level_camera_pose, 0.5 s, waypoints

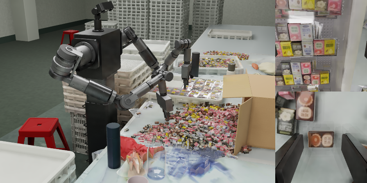R 184 832 1806, 16 98 7, 32 1 -95, 35. L 343 720 2104, 1 100 -3, -33 -3 -94, 80. Camera 857, 0 34 94, 100 0 0
R546708702516598507532501405035 L586680776501600497467497406080

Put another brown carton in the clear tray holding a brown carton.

R546709702516598506531500405035 L586680776501600497466497406080
